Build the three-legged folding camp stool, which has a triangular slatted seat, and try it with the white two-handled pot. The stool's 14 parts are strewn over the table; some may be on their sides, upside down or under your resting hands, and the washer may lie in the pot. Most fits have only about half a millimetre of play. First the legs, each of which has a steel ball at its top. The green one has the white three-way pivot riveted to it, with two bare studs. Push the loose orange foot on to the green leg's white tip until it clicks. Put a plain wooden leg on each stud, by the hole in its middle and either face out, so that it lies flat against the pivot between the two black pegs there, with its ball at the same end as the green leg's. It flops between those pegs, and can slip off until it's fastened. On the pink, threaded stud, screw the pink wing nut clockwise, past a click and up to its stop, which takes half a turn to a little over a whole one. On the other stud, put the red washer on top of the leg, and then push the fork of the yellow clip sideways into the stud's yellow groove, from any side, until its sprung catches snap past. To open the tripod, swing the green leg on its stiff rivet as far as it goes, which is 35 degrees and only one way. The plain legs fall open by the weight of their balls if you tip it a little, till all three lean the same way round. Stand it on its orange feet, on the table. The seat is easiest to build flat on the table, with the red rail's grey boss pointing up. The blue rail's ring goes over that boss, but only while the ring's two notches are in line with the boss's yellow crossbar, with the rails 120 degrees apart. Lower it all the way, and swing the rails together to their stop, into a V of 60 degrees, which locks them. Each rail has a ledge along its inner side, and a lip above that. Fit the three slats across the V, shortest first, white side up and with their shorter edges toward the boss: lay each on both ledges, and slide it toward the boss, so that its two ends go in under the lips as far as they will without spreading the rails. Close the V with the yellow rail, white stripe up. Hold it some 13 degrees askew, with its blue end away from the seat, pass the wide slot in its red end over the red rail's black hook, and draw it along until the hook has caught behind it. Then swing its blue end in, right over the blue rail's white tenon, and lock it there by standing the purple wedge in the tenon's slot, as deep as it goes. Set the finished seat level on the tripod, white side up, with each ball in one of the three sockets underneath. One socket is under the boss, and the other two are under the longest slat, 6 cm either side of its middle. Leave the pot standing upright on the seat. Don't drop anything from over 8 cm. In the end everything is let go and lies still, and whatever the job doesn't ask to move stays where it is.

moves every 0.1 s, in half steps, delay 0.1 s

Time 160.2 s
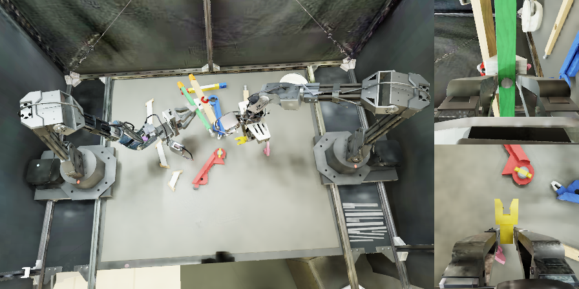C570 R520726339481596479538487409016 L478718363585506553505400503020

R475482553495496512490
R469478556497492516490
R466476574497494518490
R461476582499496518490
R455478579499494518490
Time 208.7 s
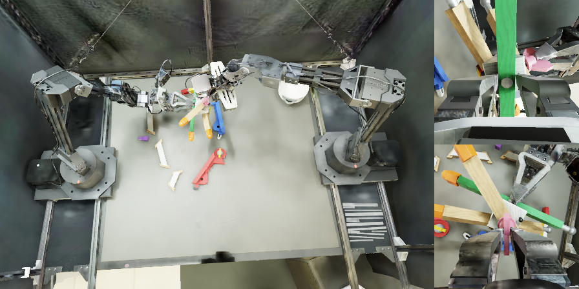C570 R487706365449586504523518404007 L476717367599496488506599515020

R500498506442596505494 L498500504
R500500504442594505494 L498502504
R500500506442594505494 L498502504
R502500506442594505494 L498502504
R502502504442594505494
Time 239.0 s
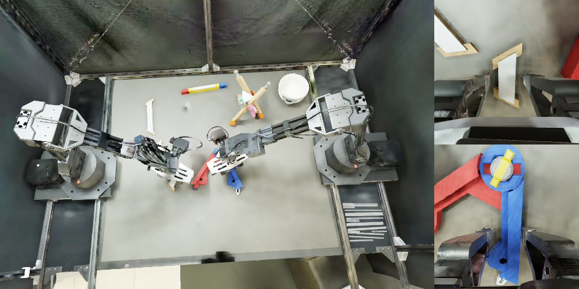C570 R506754317500600500410500456033 L455756309499600499406500534039

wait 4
R496476502500498502500 L500498500500500500461
R494454502500498506500 L500500498500500500461
R504434502500496506500 L514476499500500494476
R514426503500494506500 L528452500501500488482
R538436502502484504500 L528436500501506488482
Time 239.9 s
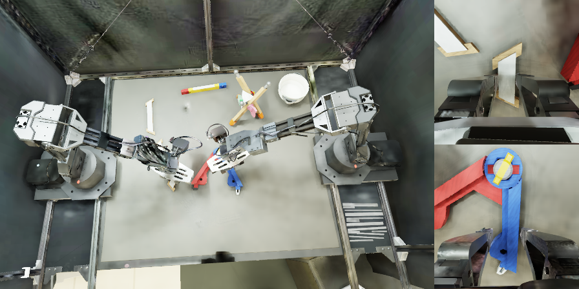C570 R506747317499600500411498455033 L455755309500600499406500534019

R560448500502474504500 L522432499501510490482
R580466497504466502500 L518456499500520496490
R586474495504464504500 L518476499502528500490
R566488496504474502500 L516488499502522500490
R564490494504472502500 L520492499500526500490
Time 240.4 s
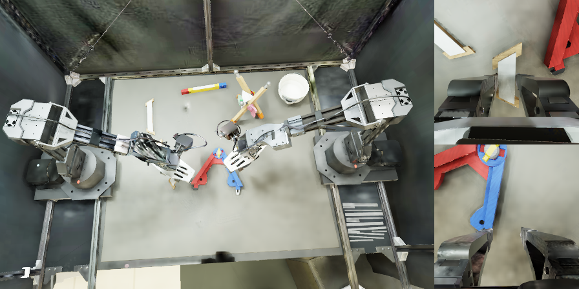C570 R518736317494600500422495437033 L458747310502600500411502545019

R575490490504464502500 L528490500500534498490
R556492493502472502500 L526490500500524498490
R557494491504474502500 L530490502500524498490
R567494490504468502500 L536488504500530498490
R579490483504460502500 L544486505500538496490
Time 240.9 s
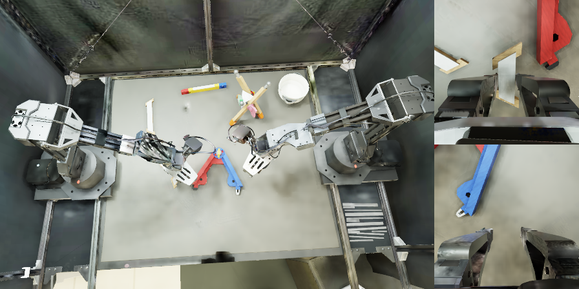C570 R530732315490600500439494421033 L461746310501600500423501564019

R581490481504458502500 L548486505502538496490
R583494479506456502500 L552486505502538496490
R586496477506456502500 L556488505500538498490
R582498475506456502500 L560488508500538498490
R580500475506456500500 L562488510500538496490
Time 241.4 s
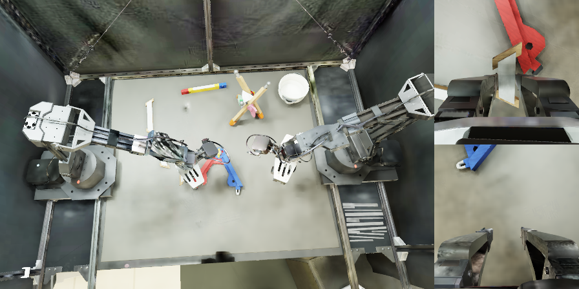C570 R546728310485599499469494405033 L470745311500600500447500585019

R572504474506458500500 L564484508500538496490
R568506474508458500500 L566484508502538496490
R558512473508458498500 L570484510502538496490
R552518473510458497500 L574486508500538496490
R537522480508470494500 L572486510500536496490
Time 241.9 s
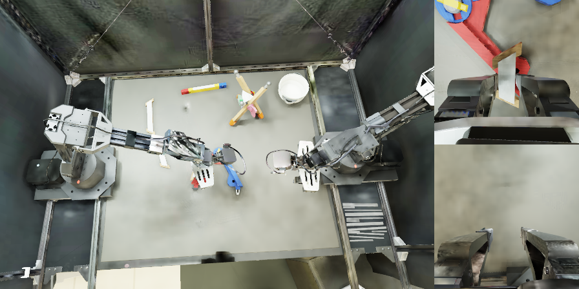C570 R559725303481598497501497400033 L482744312500600500476500597019

R525520489506482494500 L566484508500530496490
R516516497504490496500 L556484507500524494490
R512516501504494496500 L540482502500514494490
R510516501504496494500 L530492504500512496490
R508516502504498494500 L526498502500512498490
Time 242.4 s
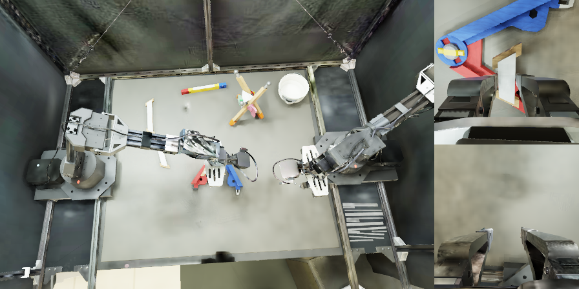C570 R562726300480598496513499401033 L491745314499600500496500600019

R506516504504498494500 L524500503498512498490
R506516504504498494500 L522500503498510498490
R506516504502500494500 L520496503500508498490
R506514504 L518494501500506496490
R502508502 L516496499498504496490
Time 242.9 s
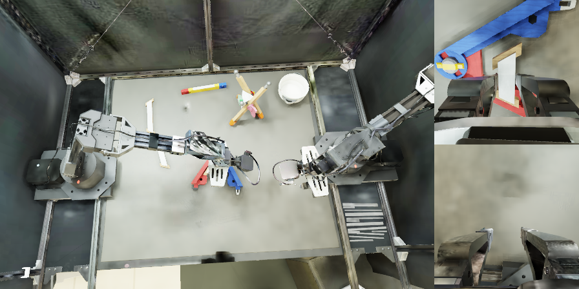C570 R563727300482598497514500401033 L493748315497600500504500600019

R500506502 L518496499498502494490
R500502500 L518492499500502494490
L516488499500502494490
L516486497500502494490
L514484497498500494490
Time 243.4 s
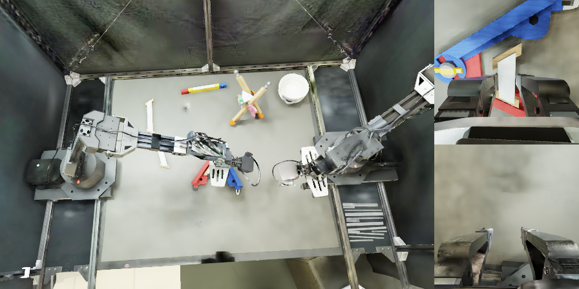C570 R563727300483598497514500401033 L494750315496600500505500600019

L516484497498500494490
L516484497500500494490
L510486499
L506490498
L504492498
L504492498
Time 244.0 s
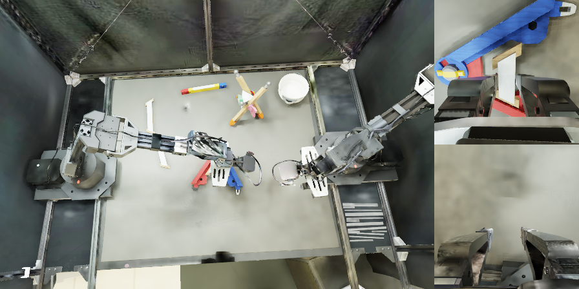C570 R563727301483599497514500401033 L495749315498600500505500600019

L502494498
L502494500
L500496500
L500496500
L500500504498500498490
L500504508
L497514514
L493522520498500500490
L493524520
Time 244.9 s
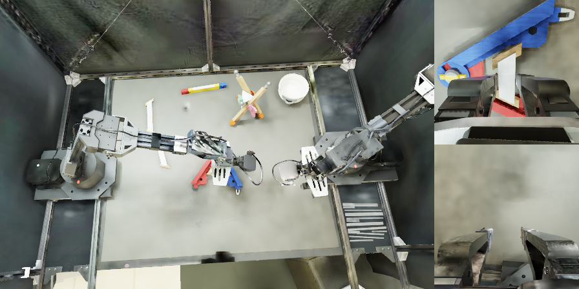C570 R563727301483599497514500401033 L497749315500600500506500600019

L491524517
L491520510
L490518505
L490516503
L490516501
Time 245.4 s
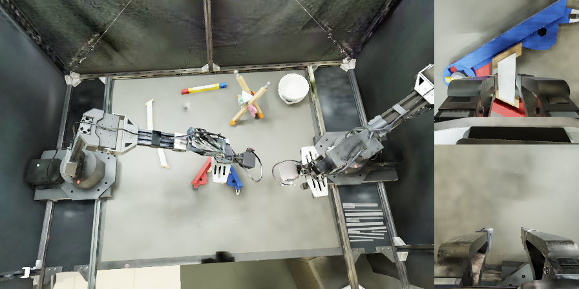C570 R563727301483599497514500401033 L497750318502600499506501600019

L490516507
L489516511
L493514516
L493514516
L493514512
L494514506
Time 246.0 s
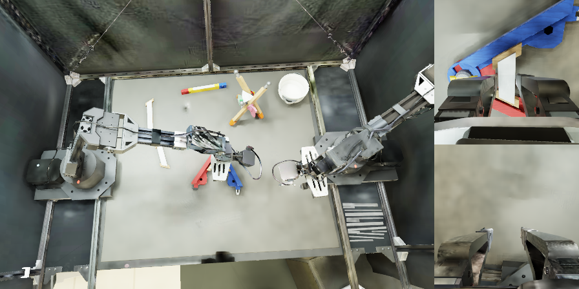C570 R563727301483599497514500401033 L497750320502600499506501600019

L494512504500500504514
L494512504500500504505
L494512504
L496508502
L496506498
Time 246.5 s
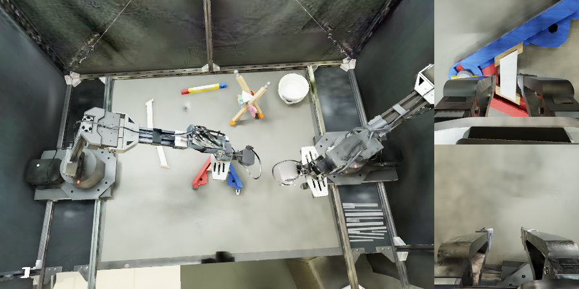C570 R563728301483599497514500401033 L496751320500600499506501600024

L498504500
hold
L498502504
L500500508
L499500510
L501500512
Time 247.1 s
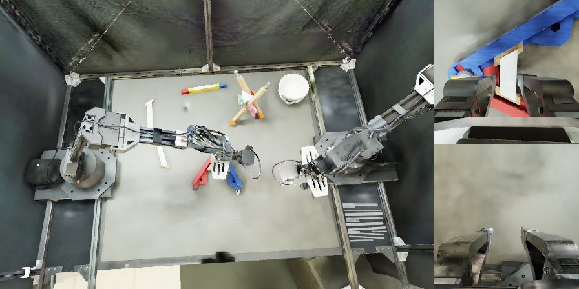C570 R563728301483599497514500401033 L496752321500600499506501600024

L502498508
L502498504
hold
L504496500
L504496500
L504496500
L504496500
L504496500
L504498500
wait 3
